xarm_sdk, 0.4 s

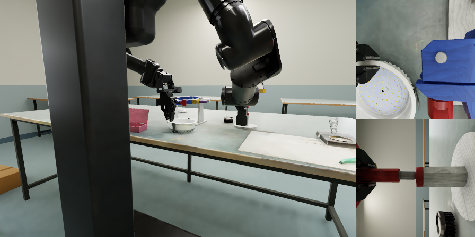R 523 -330 155, 100 0 -5, 0 100 1, 22. L 294 11 47, -1 -16 -99, -4 -99 16, 8. Camera -479 -451 212, 87 47 -18, 47 -88 0
right.set_servo_cartesian([523.0, -329.9, 154.7, 172.9, 87.1, 172.8])
right.set_gripper_position(171)
left.set_servo_cartesian([293.6, 11.1, 47.0, 170.8, 0.0, -2.4])
left.set_gripper_position(63)

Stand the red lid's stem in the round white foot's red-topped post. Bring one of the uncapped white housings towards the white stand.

right.set_servo_cartesian([523.5, -327.8, 137.6, 171.8, 87.0, 171.8])
right.set_gripper_position(0)
left.set_servo_cartesian([291.9, 11.1, 47.1, 170.5, 0.2, -2.6])
left.set_gripper_position(205)
